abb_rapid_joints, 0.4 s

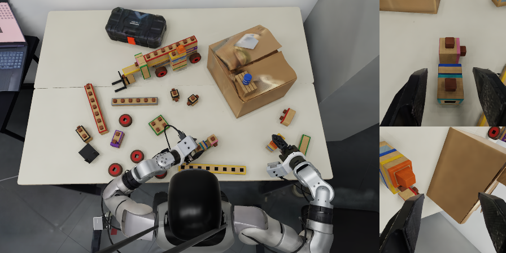R joints 28 -64 -44 -13 -38 -44 27, 253 -294 142, 77 26 -59, 37 57 74, 55. L joints -35 38 -33 -37 -52 56 6, 260 -22 83, 46 -74 -50, -85 -52 -1, 45. Camera 14 3 1034, 32 0 -95, -2 -100 -1
T_ROB_R: MoveAbsJ [27.9,-63.9,-43.6,-12.9,-37.6,-44.5,26.8], vmax, fine, tool0;
T_ROB_R: g_MoveTo 54.9;
T_ROB_L: MoveAbsJ [-34.7,38.4,-33.2,-36.5,-51.6,55.9,5.7], vmax, fine, tool0;
T_ROB_L: g_MoveTo 45.3;

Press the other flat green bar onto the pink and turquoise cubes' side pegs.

T_ROB_R: MoveAbsJ [24.6,-75.0,-41.4,2.8,-58.7,-57.8,12.3], vmax, fine, tool0;
T_ROB_R: g_MoveTo 55.6;
T_ROB_L: g_MoveTo 46.9;
